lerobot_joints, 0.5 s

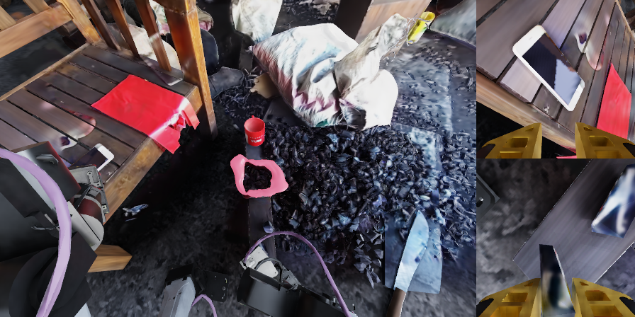R joints 76 52 39 -62 4 27, 52 -20 115, 13 24 -96, 75 -65 -6, 17. L joints 25 56 89 -70 -29 -75, 166 350 402, 42 73 -53, 72 9 69, 20. Camera 102 21 700, 45 14 -88, 16 -98 -7
{"right_j1.pos": 76.2, "right_j2.pos": 52.2, "right_j3.pos": 39.2, "right_j4.pos": -61.6, "right_j5.pos": 3.8, "right_j6.pos": 27.0, "right_grip.pos": 18, "left_j1.pos": 24.8, "left_j2.pos": 56.4, "left_j3.pos": 89.1, "left_j4.pos": -70.4, "left_j5.pos": -29.3, "left_j6.pos": -75.2, "left_grip.pos": 22}

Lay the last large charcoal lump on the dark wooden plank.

{"right_j1.pos": 77.1, "right_j2.pos": 54.4, "right_j3.pos": 34.3, "right_j4.pos": -54.8, "right_j5.pos": 7.5, "right_j6.pos": 28.4, "right_grip.pos": 13, "left_j1.pos": 24.8, "left_j2.pos": 56.4, "left_j3.pos": 89.1, "left_j4.pos": -70.4, "left_j5.pos": -29.3, "left_j6.pos": -75.2, "left_grip.pos": 22}
